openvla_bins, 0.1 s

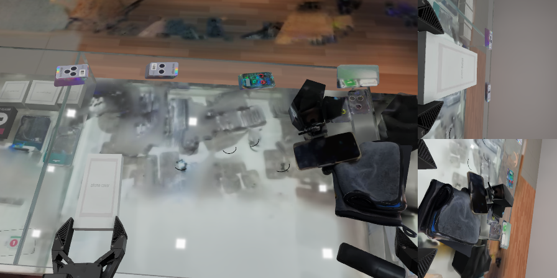R 384 151 636, -13 -41 90, 98 -18 6, 103. L -243 168 749, -3 -75 66, 100 -3 1, 91. Camera 804, 0 -50 -87

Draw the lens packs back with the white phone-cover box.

128 128 128 128 128 128 255 118 109 133 118 126 124 126
